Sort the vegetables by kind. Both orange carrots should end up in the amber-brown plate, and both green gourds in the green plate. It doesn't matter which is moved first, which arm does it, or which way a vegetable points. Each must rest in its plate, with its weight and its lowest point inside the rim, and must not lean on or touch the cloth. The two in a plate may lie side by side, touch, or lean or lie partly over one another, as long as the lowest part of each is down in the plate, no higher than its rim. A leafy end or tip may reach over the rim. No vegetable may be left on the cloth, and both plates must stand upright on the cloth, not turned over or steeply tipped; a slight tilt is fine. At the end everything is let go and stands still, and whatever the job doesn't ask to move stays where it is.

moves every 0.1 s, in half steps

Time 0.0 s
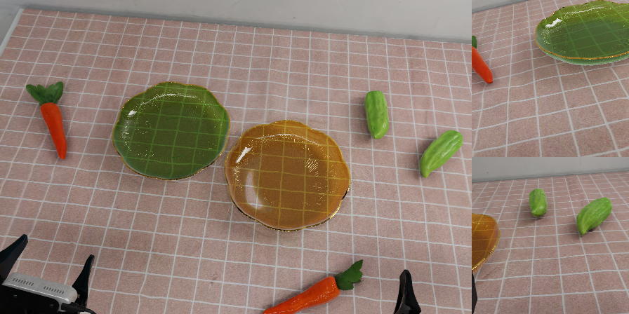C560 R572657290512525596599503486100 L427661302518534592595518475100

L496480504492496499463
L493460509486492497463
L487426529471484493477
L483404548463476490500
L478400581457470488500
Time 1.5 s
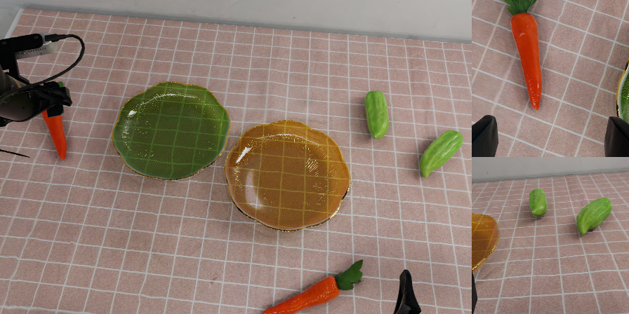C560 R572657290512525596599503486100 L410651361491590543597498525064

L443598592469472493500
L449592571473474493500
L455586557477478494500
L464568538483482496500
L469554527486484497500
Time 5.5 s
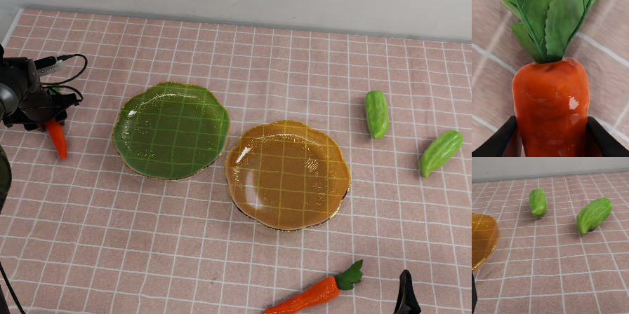C560 R572657290512525596599503486100 L396693381489597521591502541034

L500480498
L502460496
L515432490
L527406487
L568410479506500497490
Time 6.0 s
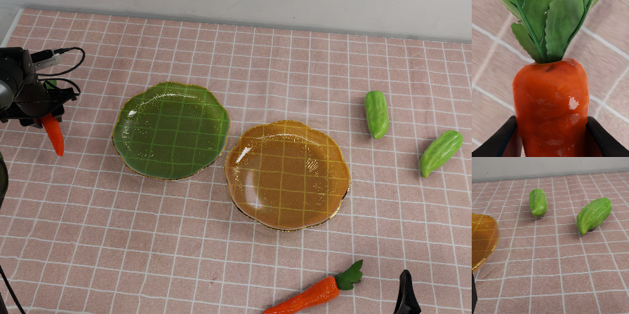C560 R572657290512525596599503486100 L398685379489597520591502541034

L606426471506498497490
L637456460506498495490
L650480451
L654492450502498496490
L652494457506498497490
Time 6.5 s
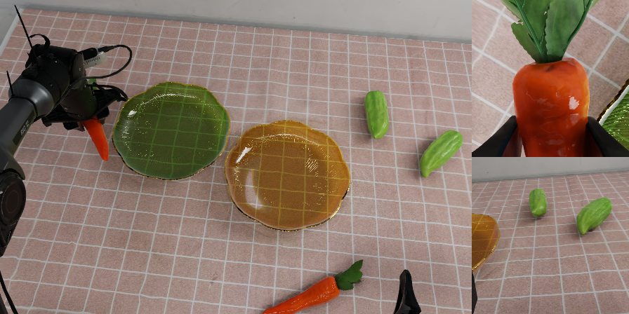C560 R572657290512525596599503486100 L427678371491597521591499542034

L653494459508498495490
L651494459508500495490
L650492457508500495490
L650492457508500495490
L650492455508500495490
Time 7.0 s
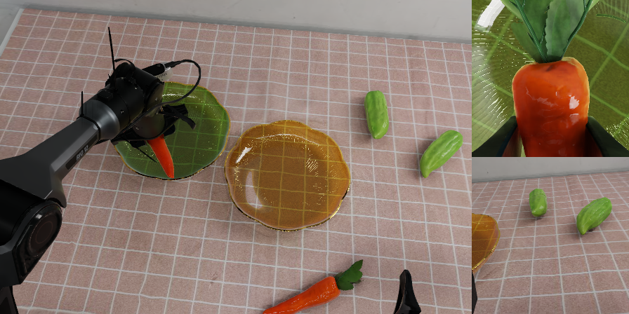C560 R572657290512525596599503486100 L459677362494597524591495541034

L650492455506498495490
L650494457506498495490
L650496457504496496490
L646498457504496496490
L644498457504496496490
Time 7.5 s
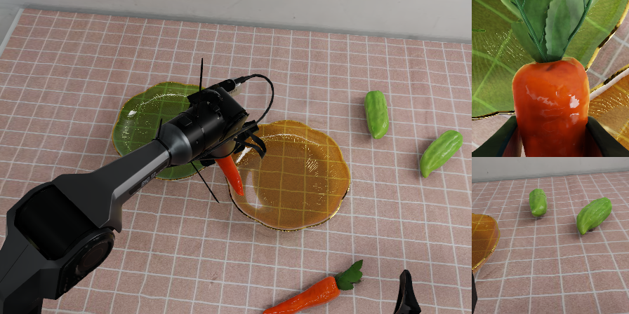C560 R572657290512525596599503486100 L492677353498596527591490541034

L629504461504498496490
L613510465
L586518473502502500490
L564524481502504500490
L535524490
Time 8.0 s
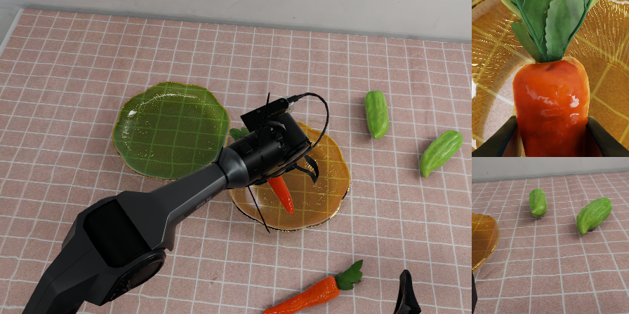C560 R572657290512525596599503486100 L512681346500596527591489540034

L518520498
L506510501
L505500506
L507496505
L507496505
L507496505
L507494505
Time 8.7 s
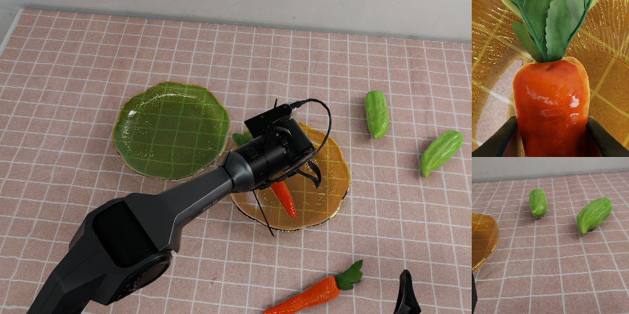C560 R572657290512525596599503486100 L513683346499596527591490540034

L504496504
L502496502
L502498502
hold
hold
L500512498
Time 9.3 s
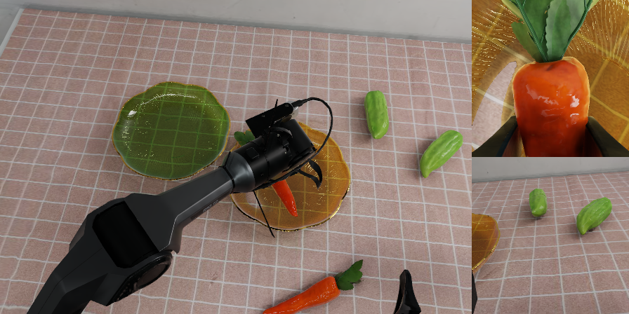C560 R572657290512525596599503486100 L514683347500596528591489540034

L500524498500502500490
L498534498
L498540498
L498536498
L498532498
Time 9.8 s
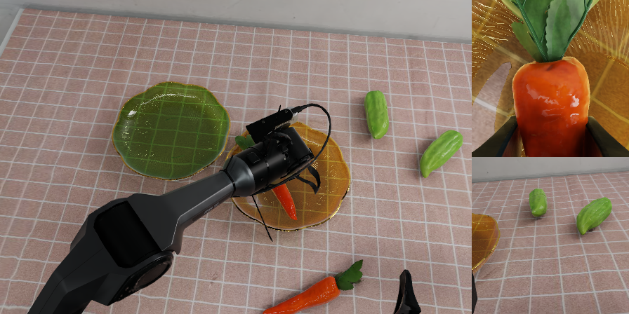C560 R572657290512525596599503486100 L514688347501596529591487539034

L496524498498500502521
L496516498498500502521
L496510498498500502517
L494510497
L496510496
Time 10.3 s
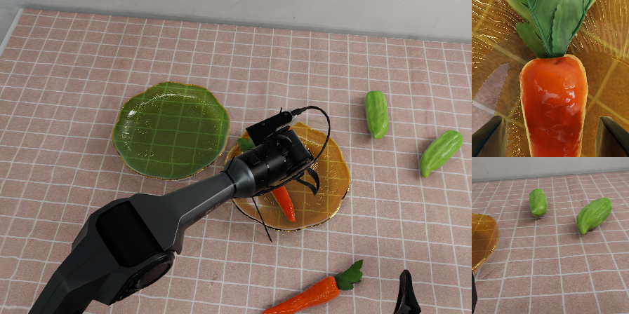C560 R572657290512525596599503486100 L514689347501596529591488539053

L496508498
L498504498
L498502500
hold
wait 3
R503486506492502505474 L496480496
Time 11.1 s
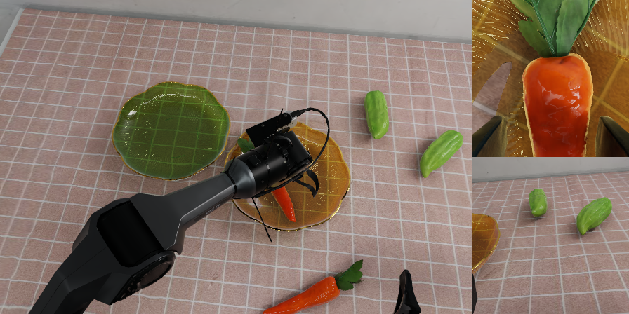C560 R572657290512525596599503486094 L514690346500596528591488539053

R505474510487504509474 L493462493
R513452529474510517487 L470438481500504500500
R521438546466514521500 L447416471502510500500
R532436579458522526500 L413414458504524500540
R539444605454528527500 L393424452506536497540
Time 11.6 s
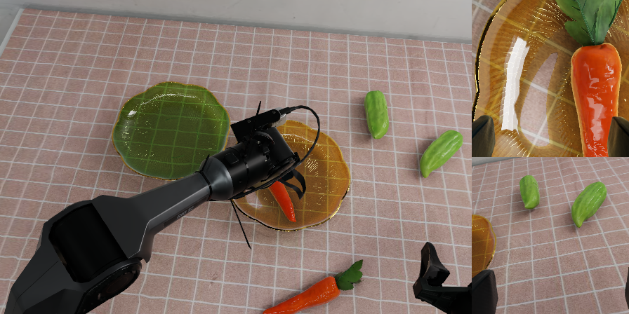C560 R575646299515547587597512477075 L504678340500596529595491531077

R545468626454532525500 L379438454510542497532
R550490636456534519500 L375448454510544495513
R552518638459532512500 L375454452512542497500
R550536638463532512500 L375458452514542497500
R547556632467532507500 L374462450516538498500
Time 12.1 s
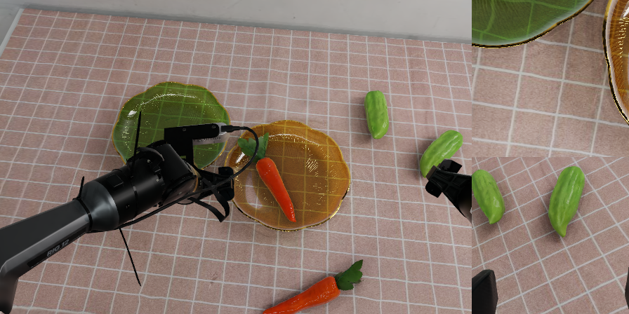C560 R585648327524574563586514451075 L475668329509594533600490501099

R547572626468532505500 L374462450518534498500
R543580612472530501500 L372462450518530500500
R543588604474528499500 L373462452520526502500
R537586585478524496500 L375464452520522504500
R533580571481522496500 L377464452521516506500
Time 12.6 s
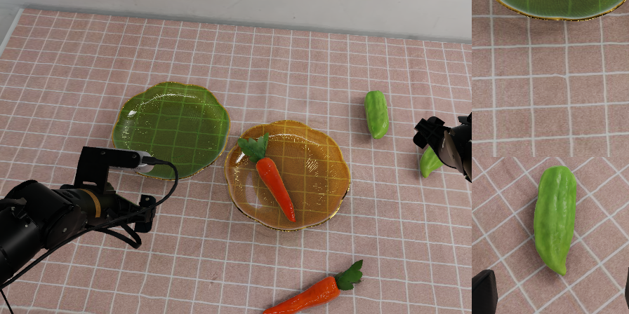C560 R592665349533584542574505433075 L447661319513590542598494482099

R527566552487516495500 L389468457519508508500
R522554540489514495500 L399472458515502509500
R517536526493508495500 L420480464511494505500
R512524519494506497500 L435484468506490503500
R509512509496504496500 L458488478502488500500
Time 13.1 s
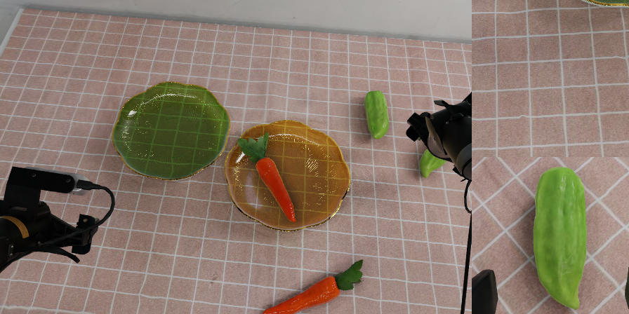C560 R595675356536586536569501428075 L428656312507586550599502483099

R506504503 L470492485502488498500
R504502500 L487496491502492496500
R504500500 L497496494
R506500499 L502498496
R506500499 L504498498
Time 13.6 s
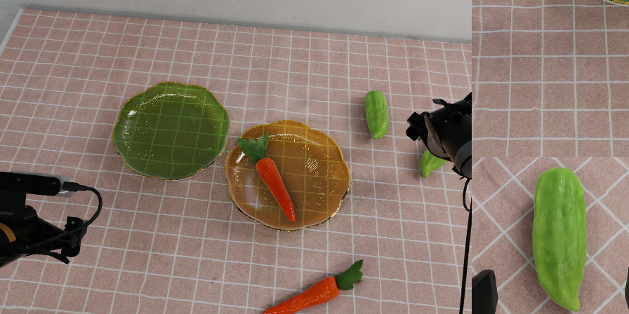C560 R595675357537586535568500427075 L425655310505586551599502487099

R504500502
L504498498
hold
hold
hold
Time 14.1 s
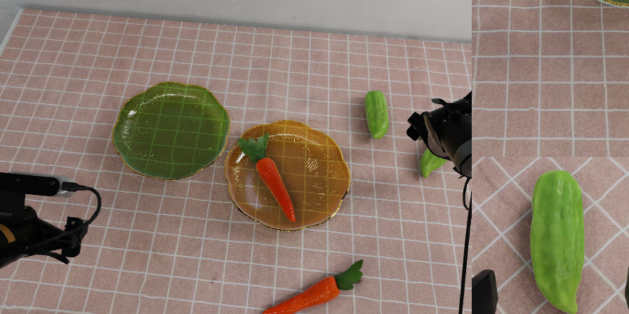C560 R596675357538586534568499427075 L425655310506586551599500487099

hold
hold
R509514507
R518528516
R527550527
R538562536
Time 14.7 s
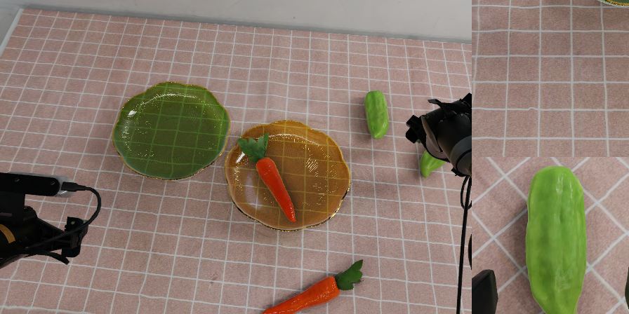C560 R598681358538587532568497427075 L425655310506586551599500487099

R538562538504502502500
R534556537
R525540530
R520528524506502499500
R514512517506502499479
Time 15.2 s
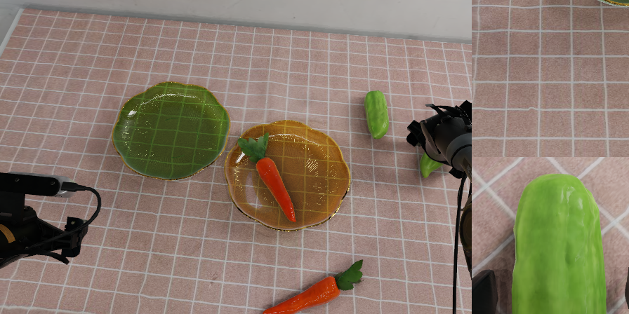C560 R603692363539587531567496426070 L425655310506586551599500487099

R509502511504500500479
R505498508504500502490
R505496508
R505498506
R505498506
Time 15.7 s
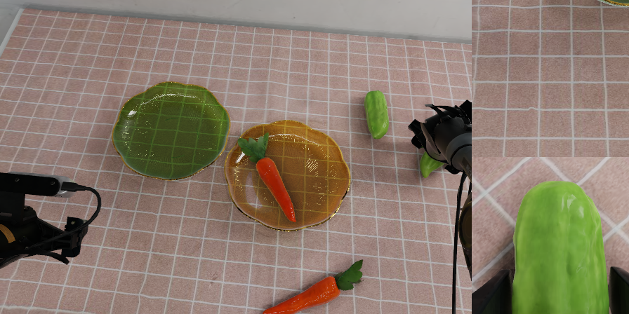C560 R604692364539586532567497425054 L425655310506586551599500487099

R502498504504500502460
R500498504502500502460
R498500502500500500460
R498500500500500500462
R498500500500500500462
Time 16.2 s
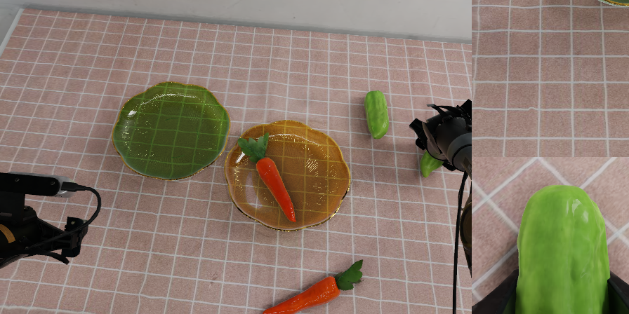C560 R604692364539586533567498425039 L425655310506586551599500487099

R498500500500500500462
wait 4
R496480496
R491462493
R465434489500490500490
R440410486500482500490
R396416484500466500461
R364436483498456500460
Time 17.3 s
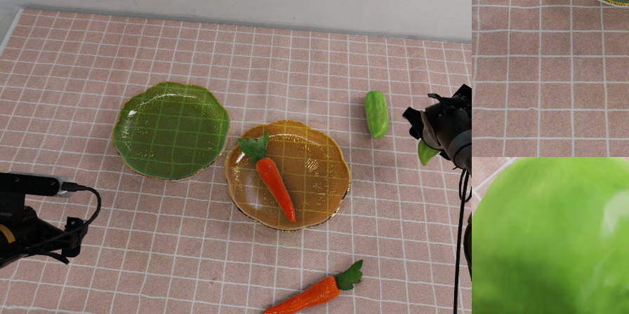C560 R593679364534586539575500434041 L425655310506586551599500487099

R342462486496446498460
R334478490498442498460
R333488495500440500460
R333492499502438502490
R331492501504438502466
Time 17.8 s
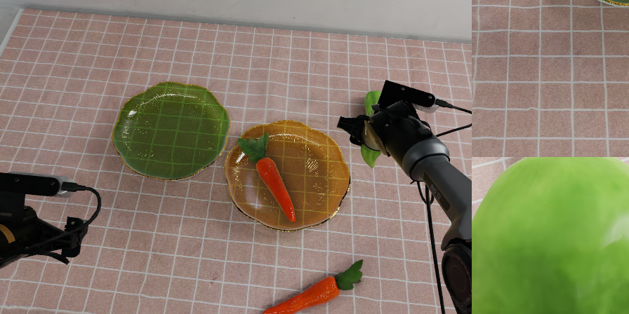C560 R560675363516586548595500469035 L425655310506586551599500487099

R331492501504438500466
R331492499506438499466
R331490501506438501490
R330492505506440501490
R330496505506442501490
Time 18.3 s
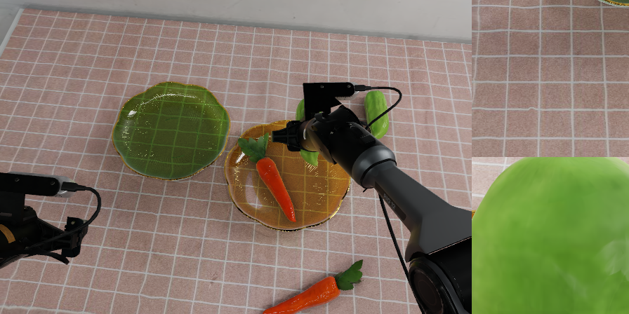C560 R526675363494585552599501510035 L425655310506586551599500487099

R329496503506444501490
R329496503506446501490
R329494501506446503490
R331496499506448501490
R339502494504450502490
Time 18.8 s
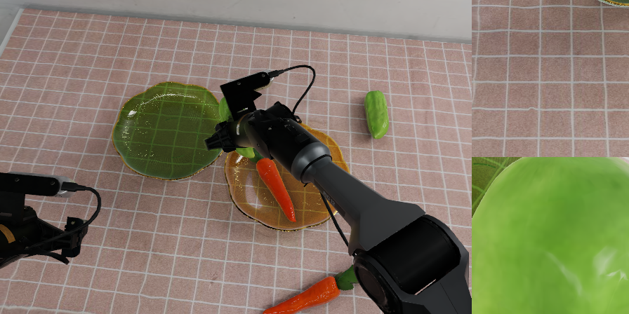C560 R491674365473582550589501546035 L425655310506586551599500487099

R341508494504454500490
R361514494504460500490
R377520492502468500490
R407526491500478500490
R429530493498486498490
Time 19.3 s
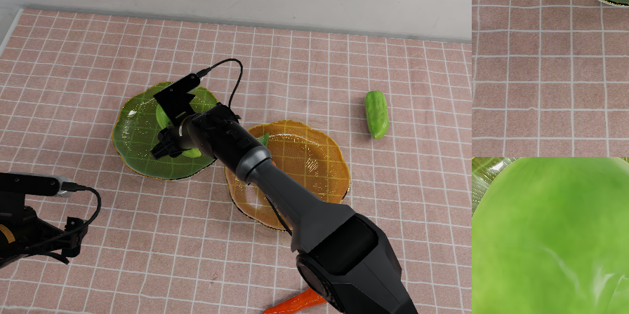C560 R464679365461581544575500566035 L425655310506586551599500487099

R459528496498492498490
R480524496
R494514497
R496502498
R496496498
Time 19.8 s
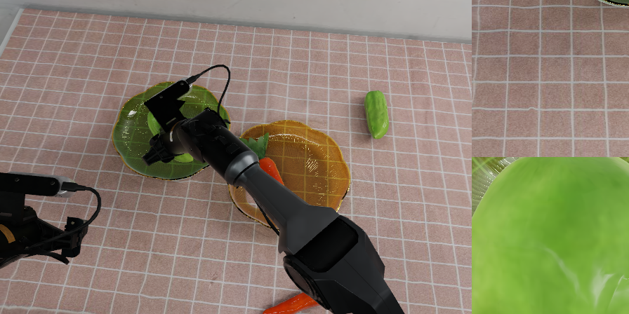C560 R460683364461582543574500568035 L425655310506586551599500487099

R496494498
R498496498
R498496498
R498496498
R498496498
R498496498
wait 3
R500510500
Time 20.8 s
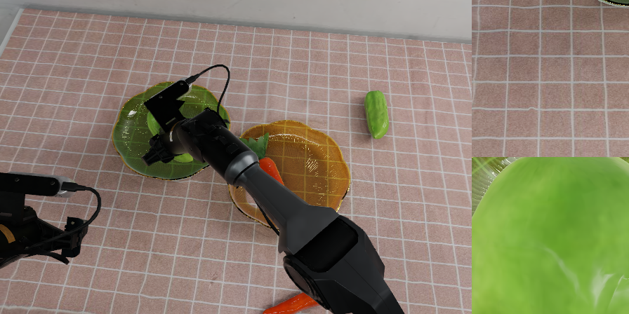C560 R460683364460582542573500568035 L425655310506586551599500487099

R500522502
R498530502
R498532502
R498532502
R498532502
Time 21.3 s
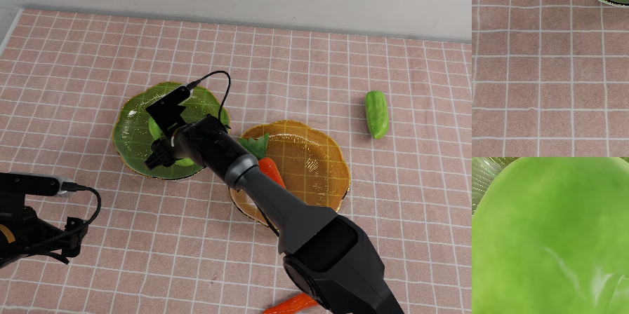C560 R460687364460581543573500568035 L425655310506586551599500487099

R498524502500500500525
R500518500500500500525
R500514500500500500521
R500514500
R500510500
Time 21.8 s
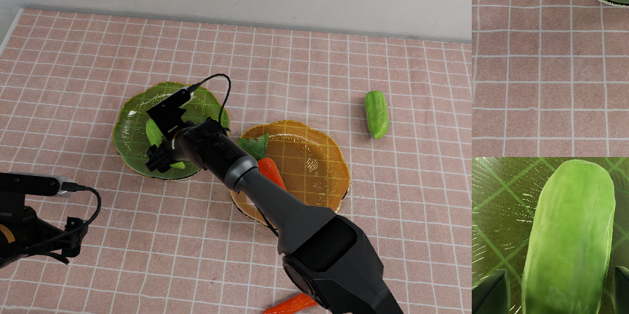C560 R460689364460581543573500568059 L425655310506586551599500487099

R500508500
R500508500
R500506500
R500506500
R500504500
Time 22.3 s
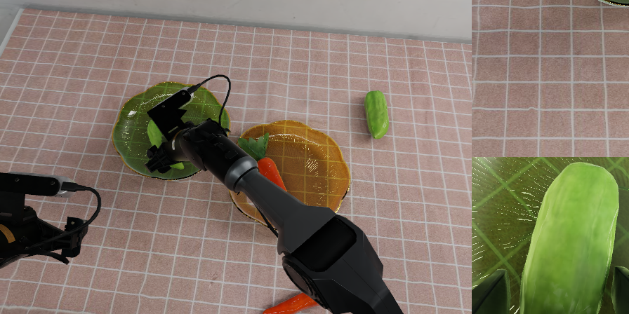C560 R460689364460581543573500568059 L425655310506586551599500487099

hold
hold
hold
R506482495
R511464491
R533446467499494494505
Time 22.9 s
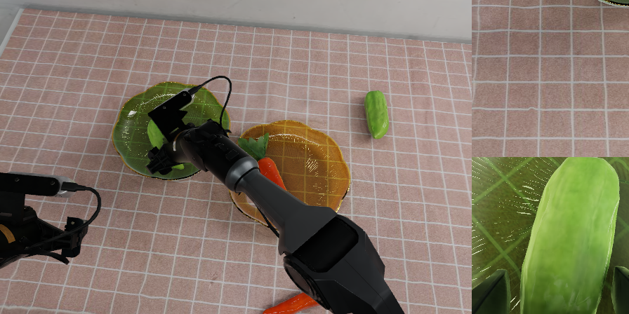C560 R461689363461582542573500568060 L425655310506586551599500487099

R553426444501488492505
R578430420502472480500
R595440408501460472500
R609458401501450466500
R616472394498446462500
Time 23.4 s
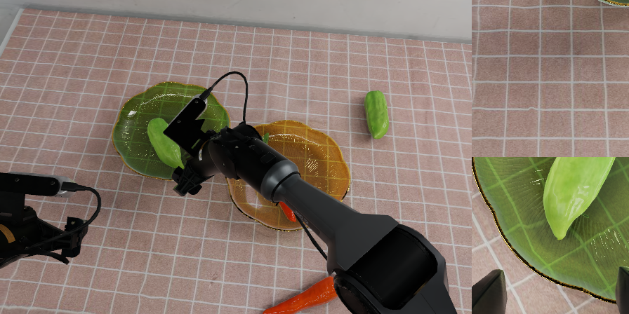C560 R477677346465588533554490584063 L425655310506586551599500487099

R619482388494444462500
R619488386492444463500
R619488386491442467500
R619488384489442469500
R619488382487440471500
